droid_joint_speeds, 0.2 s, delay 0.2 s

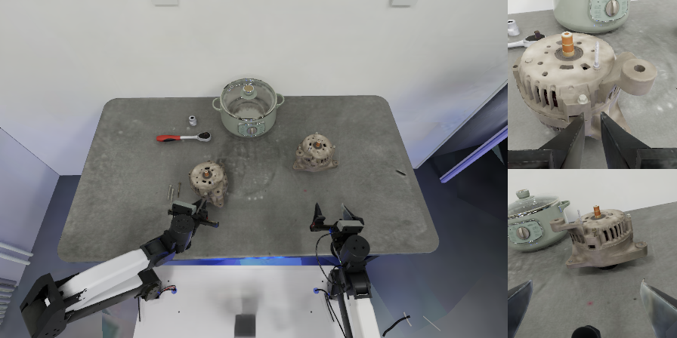R joints 5 0 6 -14 -3 14, 233 -275 155, 98 13 -17, 8 -97 -25, 88. L joints -49 51 17 9 -29 -13, 256 142 132, 87 -27 -41, -28 -96 2, 12. Camera -107 -16 979, 50 -1 -86, 0 -100 1

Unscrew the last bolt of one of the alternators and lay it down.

[0.00, 0.00, 0.00, 0.00, 0.00, 0.00, 0.00, 0.24, 0.00, 0.03, 0.03, 0.28, 0.14, 0.84]
